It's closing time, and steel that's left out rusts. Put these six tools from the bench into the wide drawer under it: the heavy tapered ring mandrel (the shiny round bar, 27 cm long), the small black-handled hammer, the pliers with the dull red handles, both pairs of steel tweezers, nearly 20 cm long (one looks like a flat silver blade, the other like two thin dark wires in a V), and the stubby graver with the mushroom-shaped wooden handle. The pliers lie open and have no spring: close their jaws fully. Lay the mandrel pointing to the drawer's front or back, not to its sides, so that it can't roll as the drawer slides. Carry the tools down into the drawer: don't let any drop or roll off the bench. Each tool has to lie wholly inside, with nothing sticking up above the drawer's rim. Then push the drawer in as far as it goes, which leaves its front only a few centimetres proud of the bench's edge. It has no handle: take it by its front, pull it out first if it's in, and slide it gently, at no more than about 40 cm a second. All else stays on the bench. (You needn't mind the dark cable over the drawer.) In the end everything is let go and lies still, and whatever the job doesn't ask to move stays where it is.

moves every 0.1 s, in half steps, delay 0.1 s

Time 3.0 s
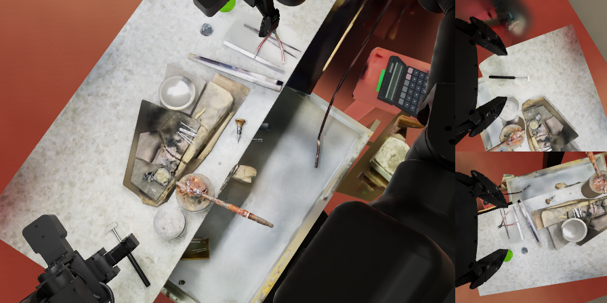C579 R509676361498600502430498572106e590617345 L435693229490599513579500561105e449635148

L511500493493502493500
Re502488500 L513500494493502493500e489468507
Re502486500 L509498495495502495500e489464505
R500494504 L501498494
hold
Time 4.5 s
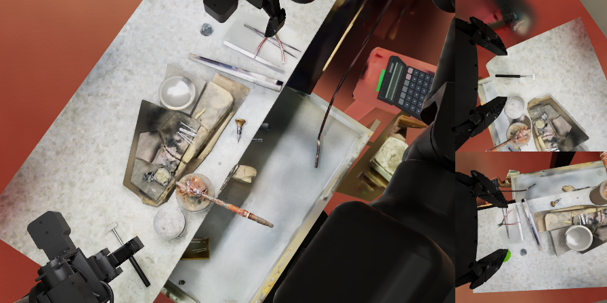C579 R512681362498600502421497562106e595616343 L438693227495600507580500560105e447630149

R548556516498468496494
R546556516498468498500
R531534510498482498500
R529530508498484498500
R525532507500478498500
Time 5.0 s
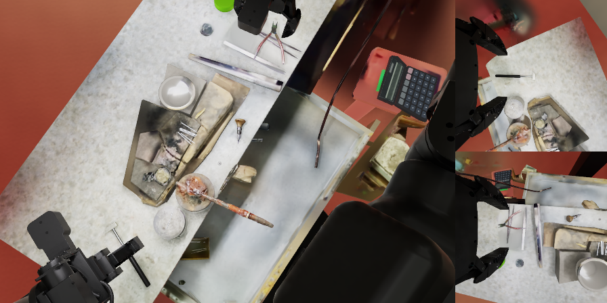C579 R521692366499600500408498540100e604615341 L438693227495600507580500560105e447630149

R531536510500480496500
R518522504498488498500
R516518504498492500495
R515518506500490500495
R518518504500490498500
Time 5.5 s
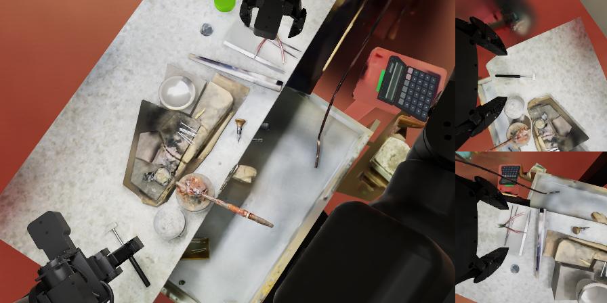C579 R526697367499600500404499527098e606615340 L438693227495600507580500560105e447630149

R514516504500492498500
R512514503500492498500
R512514503500492498500
R512514503498494500500
R510512501498496500500
